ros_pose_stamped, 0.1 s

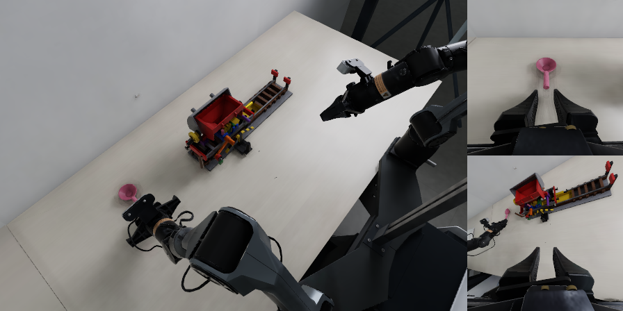R 222 -99 234, 53 33 -78, -11 -89 -45, 25. L 476 358 32, 81 -5 -58, -4 -100 3, 30. Camera 103 413 797, 34 -40 -85, -76 -65 0
right_pose: {position: {x: 0.2224, y: -0.0986, z: 0.2345}, orientation: {x: -0.937, y: 0.114, z: -0.257, w: 0.209}}
right_gripper: {position: 0.0254}
left_pose: {position: {x: 0.4758, y: 0.3585, z: 0.0317}, orientation: {x: 0.889, y: -0.010, z: 0.457, w: 0.021}}
left_gripper: {position: 0.0296}

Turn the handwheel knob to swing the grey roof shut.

right_pose: {position: {x: 0.2224, y: -0.0986, z: 0.2345}, orientation: {x: -0.936, y: 0.114, z: -0.258, w: 0.210}}
right_gripper: {position: 0.0258}
left_pose: {position: {x: 0.4714, y: 0.3581, z: 0.0466}, orientation: {x: 0.883, y: -0.016, z: 0.469, w: 0.021}}
left_gripper: {position: 0.0298}
